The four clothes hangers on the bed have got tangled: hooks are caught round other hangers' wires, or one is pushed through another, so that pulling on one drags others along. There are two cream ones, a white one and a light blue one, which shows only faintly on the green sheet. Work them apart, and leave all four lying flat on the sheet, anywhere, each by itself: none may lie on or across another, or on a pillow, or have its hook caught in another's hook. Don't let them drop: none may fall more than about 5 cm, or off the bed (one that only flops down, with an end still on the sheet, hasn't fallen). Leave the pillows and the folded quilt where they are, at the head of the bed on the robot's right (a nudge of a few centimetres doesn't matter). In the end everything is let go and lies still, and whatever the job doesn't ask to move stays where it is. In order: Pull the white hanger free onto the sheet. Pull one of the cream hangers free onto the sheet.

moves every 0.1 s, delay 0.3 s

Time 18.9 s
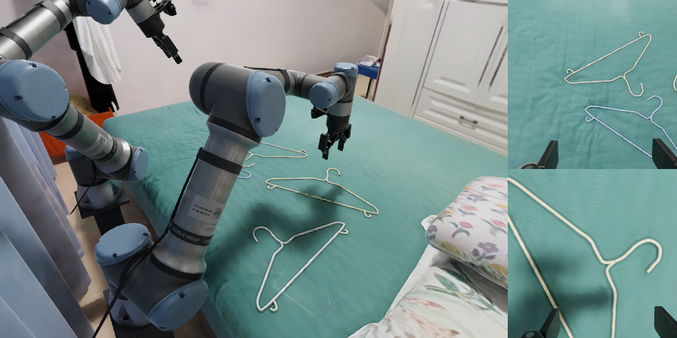C534 R571654496501600500576499565087 L430581540539588526554501416088

R500496500
R500498500
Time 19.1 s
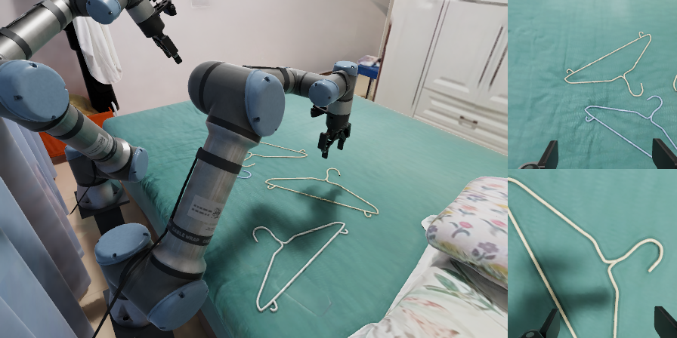C534 R570653495501600500576500565087 L430581540539588526554501416088

hold
hold
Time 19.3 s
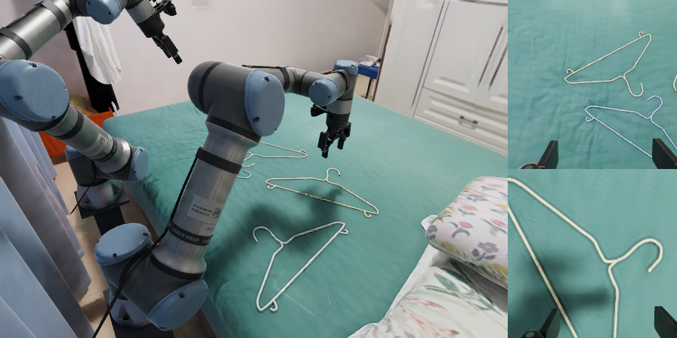C534 R570653495501600500576500565087 L430581540539588526554501416088

hold
hold
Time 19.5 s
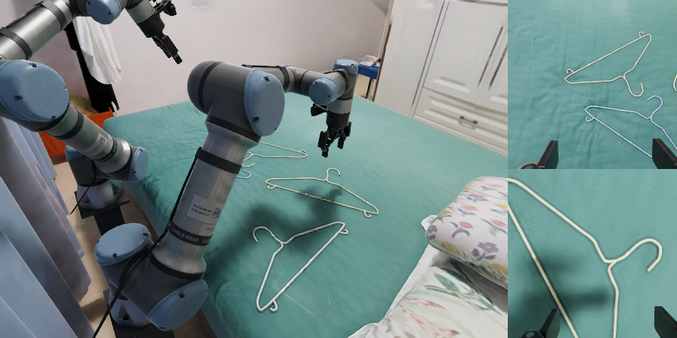C534 R570652495501600500576500565087 L430581540539588526554501416088

hold
hold
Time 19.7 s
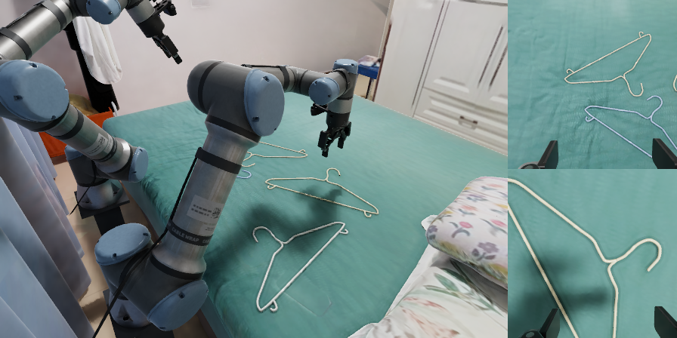C534 R570652495501600500576499565087 L430581540539588526554501416088

hold
hold
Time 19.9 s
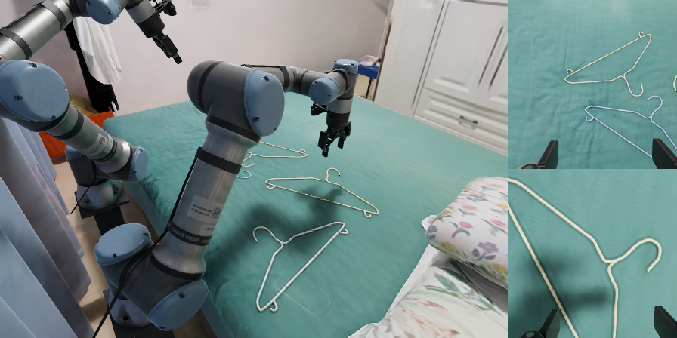C534 R570652495501600500576499565087 L430581540539588526554501416088

hold
hold
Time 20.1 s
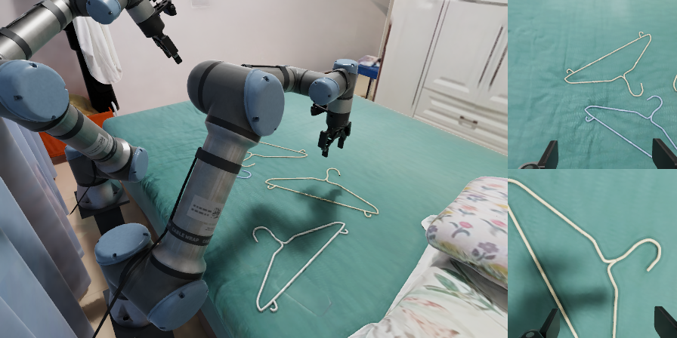C534 R570652495501600500576499565087 L430581540539588526554501416088

hold
hold
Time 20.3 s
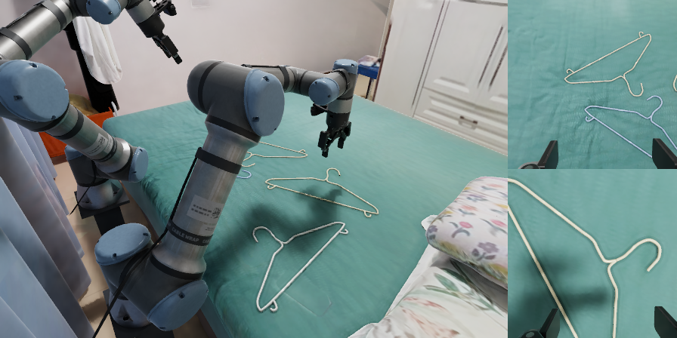C534 R570652495501600500576499565087 L430581540539588526554501416088

hold
hold
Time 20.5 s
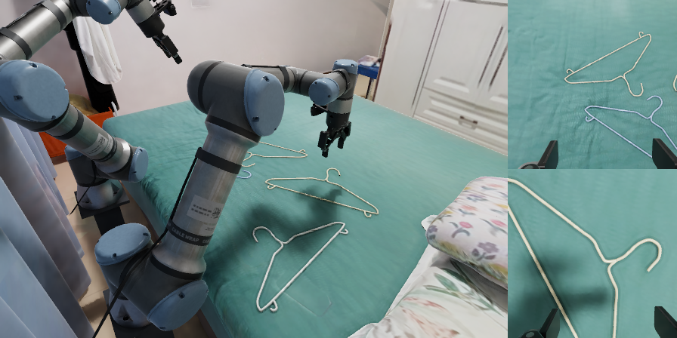C534 R570652495501600500576499565087 L430581540539588526554501416088

hold
hold
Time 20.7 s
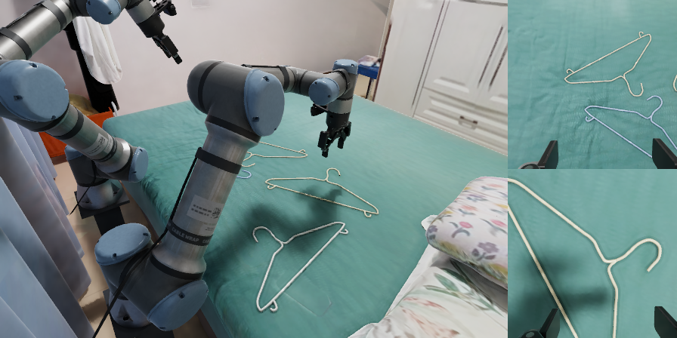C534 R570652495501600500576499565087 L430581540539588526554501416088

done
